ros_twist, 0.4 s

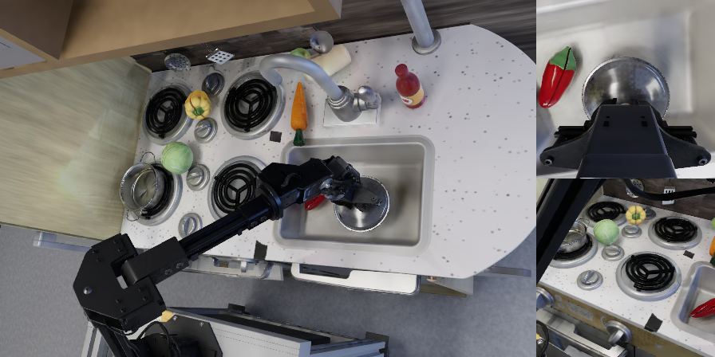R 307 -249 70, 0 0 -100, -11 -99 0, 16. Camera 180 -492 765, 19 50 -85, 17 -86 -47

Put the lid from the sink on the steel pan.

twist: {linear: {x: -0.010, y: 0.217, z: 0.114}, angular: {x: 0.00, y: 0.00, z: -0.01}}
gripper: {position: 0.003}
